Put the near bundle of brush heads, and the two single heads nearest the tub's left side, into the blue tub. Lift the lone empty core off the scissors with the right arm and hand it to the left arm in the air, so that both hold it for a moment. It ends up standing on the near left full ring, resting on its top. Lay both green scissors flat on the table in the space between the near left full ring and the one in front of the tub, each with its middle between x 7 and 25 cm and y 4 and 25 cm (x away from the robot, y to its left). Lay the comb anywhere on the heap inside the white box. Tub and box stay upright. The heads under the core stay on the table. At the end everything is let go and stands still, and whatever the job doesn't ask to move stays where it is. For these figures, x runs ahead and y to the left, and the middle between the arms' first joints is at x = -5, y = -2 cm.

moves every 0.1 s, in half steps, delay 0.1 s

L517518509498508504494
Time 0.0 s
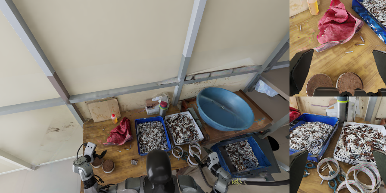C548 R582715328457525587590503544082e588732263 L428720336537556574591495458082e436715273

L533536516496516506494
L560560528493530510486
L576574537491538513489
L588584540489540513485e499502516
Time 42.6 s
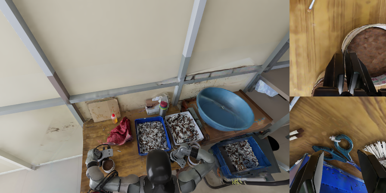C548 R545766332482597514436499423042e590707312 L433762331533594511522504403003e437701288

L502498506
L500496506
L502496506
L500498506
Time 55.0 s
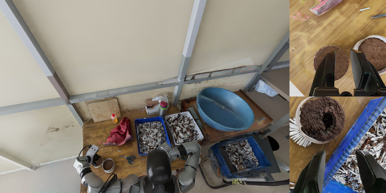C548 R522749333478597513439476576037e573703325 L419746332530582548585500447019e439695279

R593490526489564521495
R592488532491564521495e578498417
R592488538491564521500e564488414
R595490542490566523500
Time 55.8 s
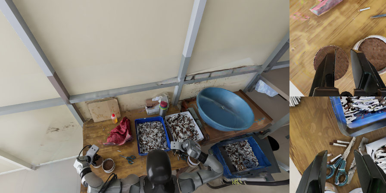C548 R558753342470594517523490597032e596705300 L419746332530582548585500447019e439695279

R540560525491564517495
R521564523491560515495
R509540515495538510500
R512514507498518502500
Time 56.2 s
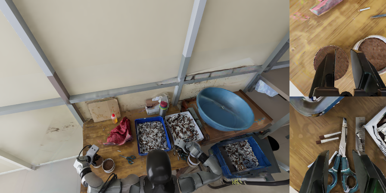C548 R563764346467592522557501582028e596712298 L419746332530582548585500447019e439695279

R508498503
R504496502e500508498
R502496500
R506496502
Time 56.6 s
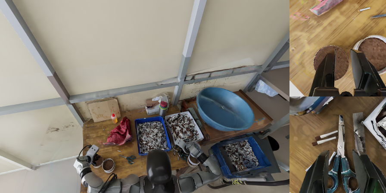C548 R564766346467592523561502579028e596714299 L419746332530582548585500447019e439695279

R502494500
hold
hold
hold
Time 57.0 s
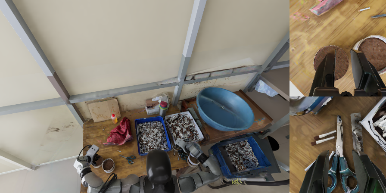C548 R564765347468592524561501579028e596714298 L419746332530582548585500447019e439695279

hold
hold
hold
R498506502
R496510502
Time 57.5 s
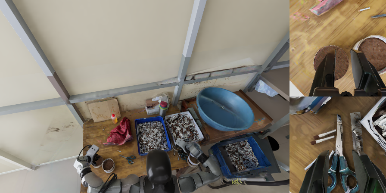C548 R564765347468592524561500579028e596714298 L419746332530582548585500447019e439695279

R496512504
R496512502
R496512504500500500493
R496512504500500500493
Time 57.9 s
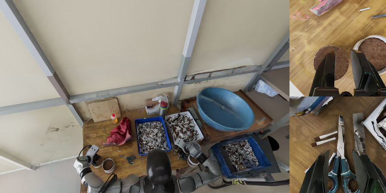C548 R564767347468592524561501579026e595716299 L419746332530582548585500447019e439695279

R496512504
R496510506
R494510506
R494512506
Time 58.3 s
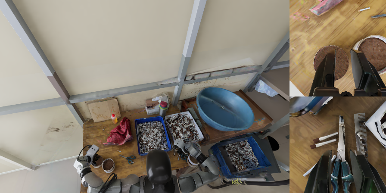C548 R563768347468592523561501579021e595717299 L419746332530582548585500447019e439695279

R494514504
R496510504
R496510504
R498510504
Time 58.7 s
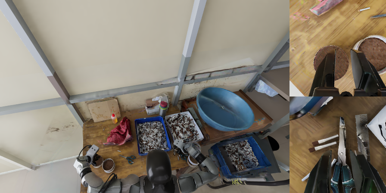C548 R562770347468592523561501579021e594718300 L419746332530582548585500447019e439695279

R498510502
R498510502
R498512500
R498512500
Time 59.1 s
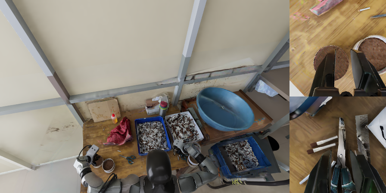C548 R562771348468592524561501579021e594719300 L419746332530582548585500447019e439695279

R498512500
R498514498
R500500500500500500500
R500500500
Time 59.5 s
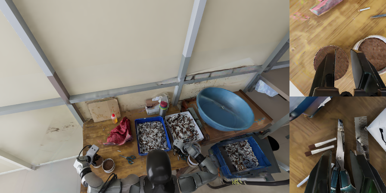C548 R562772348468591525560500580021e594719300 L419746332530582548585500447019e439695279

hold
hold
R500502500500500500479
R498502500500500500479
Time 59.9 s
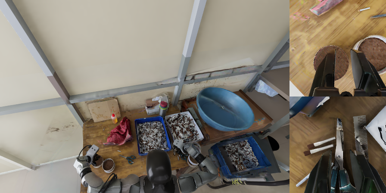C548 R562772348468591525561499579016e594719300 L419746332530582548585500447019e439695279

R498502500500500500490
R498502498500500502490
R498502498500500500490
hold
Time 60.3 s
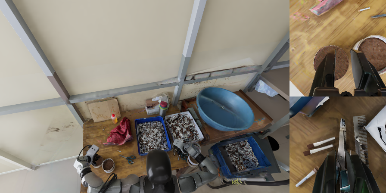C548 R562772348468591525561499580011e594719300 L419746332530582548585500447019e439695279

R491488511500512500490
R484474525500522500490
R484450531498544502490
R490434529500562502490
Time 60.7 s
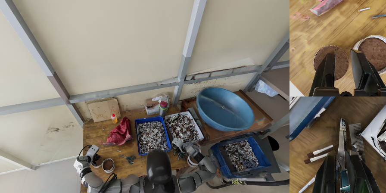C548 R560769352470591528568499574011e592720303 L419746332530582548585500447019e439695279

R499416510498558500490
R501402492494540502490
R481410477494508506490
R462432465491486509490
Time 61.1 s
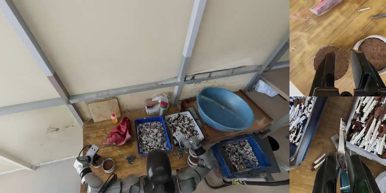C548 R560754356483591538587496550011e590715309 L419746332530582548585500447019e439695279

R441464452496460506490e511432491
R418488441498440506490e500466500
R406500436498428504490
R410496442502426502490
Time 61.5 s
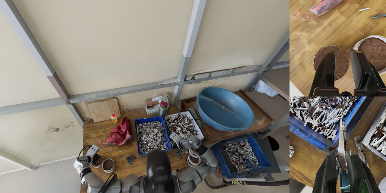C548 R550747347470591530572501570011e591705310 L419746332530582548585500447019e439695279

R410492442504424500490
R411490444506426500490e467498540
R411490448508428501490e459490543
R409498448504428502490
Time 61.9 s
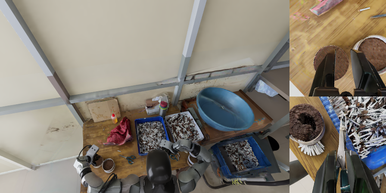C548 R532745336458590514532500595011e585707317 L419746332530582548585500447019e439695279

R399500447500438502490
R395498453502450500490
R385500454500466496490
R378502458499480492490e371464538
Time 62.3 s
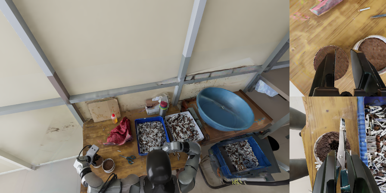C548 R513745327454589498493498600011e570706327 L419746332530582548585500447019e439695279

R372508460499486492490e368454519
R372514468498492494490
R382544470496490496490
R395566481500490496490
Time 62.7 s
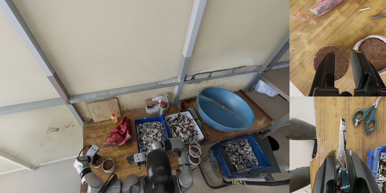C548 R489746318458591492479499598011e546702331 L419746332530582548585500447019e439695279

R418590491504490498490
R436602496506492498490
R464590504504496500490
R479570511
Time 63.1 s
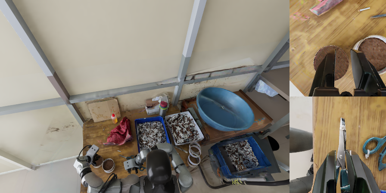C548 R476762313462592488472500596011e532708327 L419746332530582548585500447019e439695279

R491546511
R494532504
R496516502
R496506502
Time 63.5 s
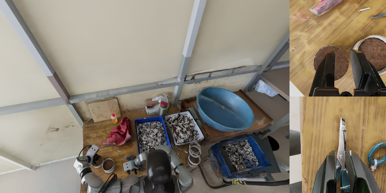C548 R475771314461592490472499596011e531713325 L419746332530582548585500447019e439695279

R496498500
R496498498
R496498498
R496498500
R496498500
R496498500
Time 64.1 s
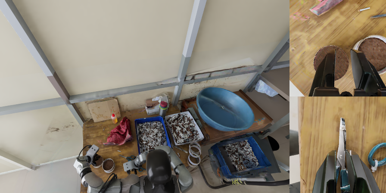C548 R475771314461592490472499596011e531714325 L419746332530582548585500447019e439695279

hold
hold
hold
R498498500502498500514
R498498500502498500514
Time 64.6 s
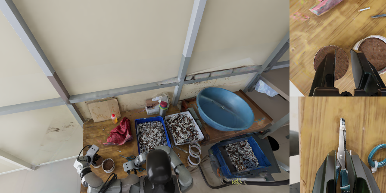C548 R474771314461592490471499596012e531714325 L419746332530582548585500447019e439695279

R500500500500500500511
hold
hold
hold
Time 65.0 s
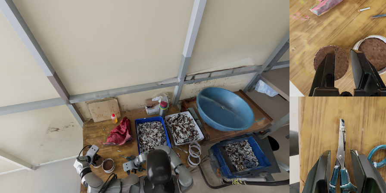C548 R474771314461592490471498596024e531713325 L419746332530582548585500447019e439695279

hold
R504476500
R508450503
R536438508498506496500
R561440514499512492500
R591438522497520488500
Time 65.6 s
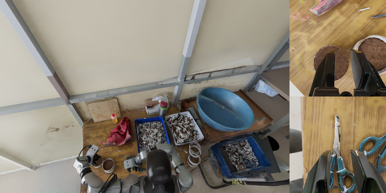C548 R478764317462592492475498597024e534709327 L419746332530582548585500447019e439695279

R607432525497522488500
R619434526495522488500
R623440522495520488500
R627458524495522486500e603450495
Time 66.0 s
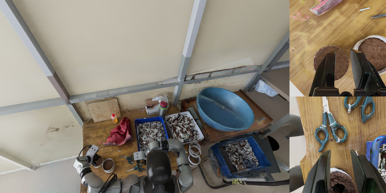C548 R497752325467594497492500600024e549704331 L419746332530582548585500447019e439695279

R631472527495526484500e601454483
R632490529495528482500
R630500529493526484500
R632500537497524486500
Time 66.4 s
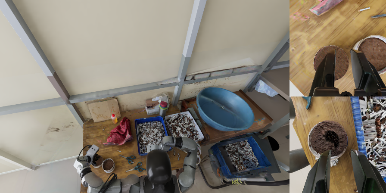C548 R520748331475597499511503599024e568697327 L419746332530582548585500447019e439695279

R631496551503522486500
R631496555505520486500
R631502555503520486500
R631516551499520486500
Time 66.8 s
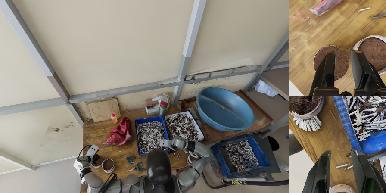C548 R544747339482598502528503596024e583695318 L419746332530582548585500447019e439695279

R631526551497524484500
R619554546497526484500
R606576539499528484500
R572584527499524486500
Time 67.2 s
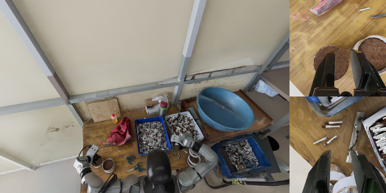C548 R565754346491600501542503591024e588695311 L419746332530582548585500447019e439695279

R547580523503520488500
R525548514503514492500
R514520507502508496500
R506502504
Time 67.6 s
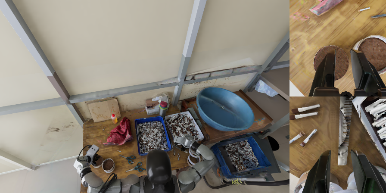C548 R573766349497600502551500586024e588701313 L419746332530582548585500447019e439695279

R504502500
R504500498
R504500498
R504500498
hold
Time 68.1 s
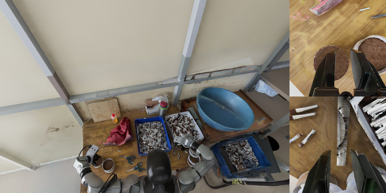C548 R573766349497600503551499586024e588701313 L419746332530582548585500447019e439695279

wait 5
R500504502
R500508502
R500512504
R496512500
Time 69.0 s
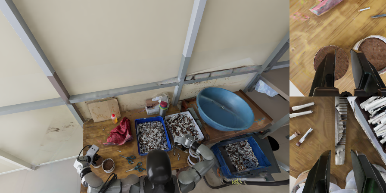C548 R574766350498600503552498585024e588701313 L419746332530582548585500447019e439695279

R496514500
R496514500
R496516500
R498512500
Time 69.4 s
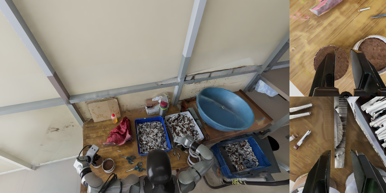C548 R574768350498600503552498586024e588702314 L419746332530582548585500447019e439695279

R498514500
R498514500
R496516500
R496512500
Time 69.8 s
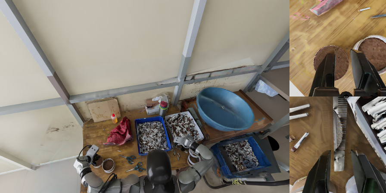C548 R574770350498600503552499585024e587703314 L419746332530582548585500447019e439695279

R496512500
R498514498
R498514498
R496512498
